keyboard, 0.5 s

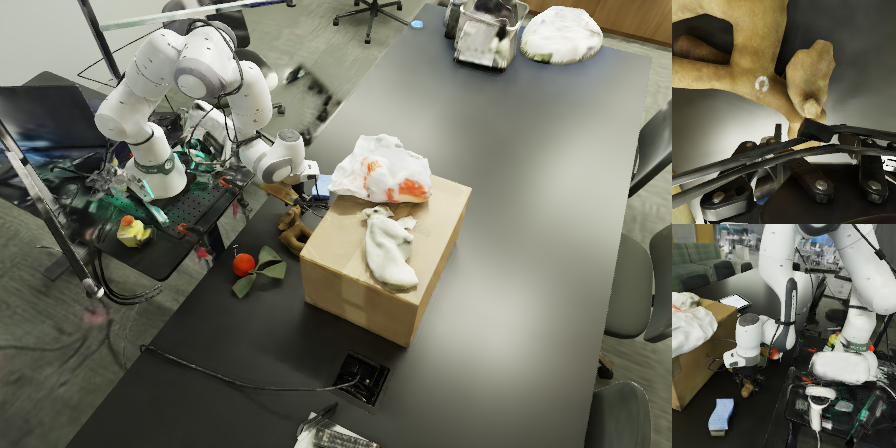R -146 1301 1094, -2 100 -1, -82 -1 57, 68. Camera 1341, 0 79 62, 100 0 0

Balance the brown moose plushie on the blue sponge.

> f1 x1
